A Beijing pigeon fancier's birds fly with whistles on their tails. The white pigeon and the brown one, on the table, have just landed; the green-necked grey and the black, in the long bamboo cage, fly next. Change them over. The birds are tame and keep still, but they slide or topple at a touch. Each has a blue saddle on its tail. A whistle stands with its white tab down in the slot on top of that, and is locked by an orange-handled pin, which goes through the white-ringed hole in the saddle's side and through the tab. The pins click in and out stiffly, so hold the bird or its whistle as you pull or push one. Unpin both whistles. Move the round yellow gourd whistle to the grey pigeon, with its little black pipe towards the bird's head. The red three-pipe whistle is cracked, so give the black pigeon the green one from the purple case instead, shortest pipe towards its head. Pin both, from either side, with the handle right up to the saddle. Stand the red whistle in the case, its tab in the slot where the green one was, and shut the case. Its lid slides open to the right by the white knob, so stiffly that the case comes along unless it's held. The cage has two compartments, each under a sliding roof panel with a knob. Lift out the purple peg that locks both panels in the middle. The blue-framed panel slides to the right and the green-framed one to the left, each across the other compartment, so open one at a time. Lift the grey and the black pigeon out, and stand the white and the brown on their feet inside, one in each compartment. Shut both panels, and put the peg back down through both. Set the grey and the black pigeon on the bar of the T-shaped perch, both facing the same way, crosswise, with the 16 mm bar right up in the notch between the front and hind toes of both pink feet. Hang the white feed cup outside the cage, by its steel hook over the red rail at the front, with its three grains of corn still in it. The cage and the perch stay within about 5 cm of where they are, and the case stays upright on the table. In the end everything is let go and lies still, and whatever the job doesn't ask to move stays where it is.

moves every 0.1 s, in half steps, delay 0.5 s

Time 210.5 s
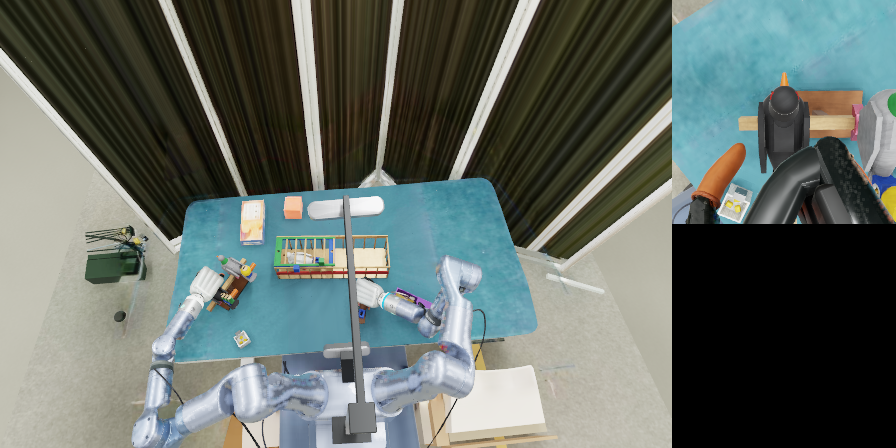C559 R519813364500600499404500529065e576715343 L381795363488599509547497588066e389734253

R498496502
R498496502
R498496502
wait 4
R500520500
R500540500
R502542498
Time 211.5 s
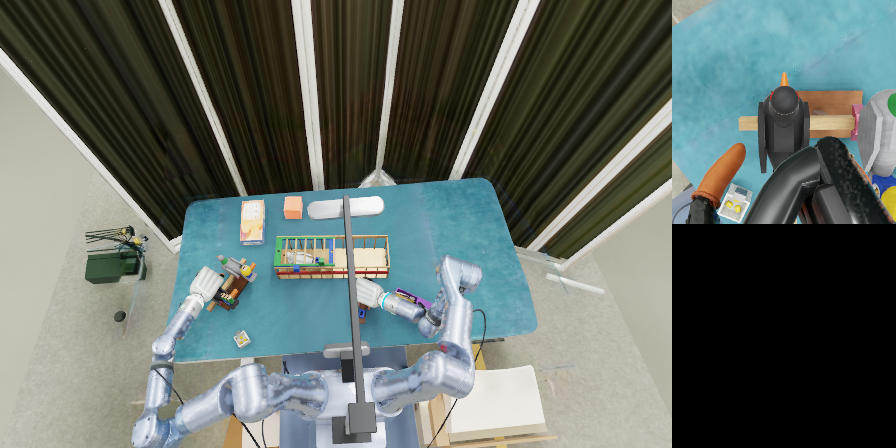C559 R519813364499600500404499529065e576716343 L381795363488599509547497588066e389734253

R500530498
R500514498500498500460
R502506498500500500460
R504502500500500498460
R504502500500500498460
R504502500500500498460
